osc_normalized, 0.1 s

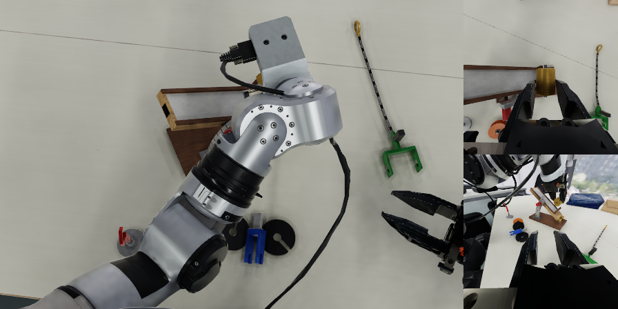R 229 -194 112, 39 91 -17, 92 -39 0, 24. L 366 -38 109, 54 20 -82, 40 -92 4, 30. Camera 59 -22 681, 35 4 -94, 12 -99 0

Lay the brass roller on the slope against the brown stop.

[0.000, 0.000, 0.000, 0.000, 0.000, 0.000, 0.37, 0.009, 0.010, -0.002, -0.001, 0.052, 0.045, 0.52]
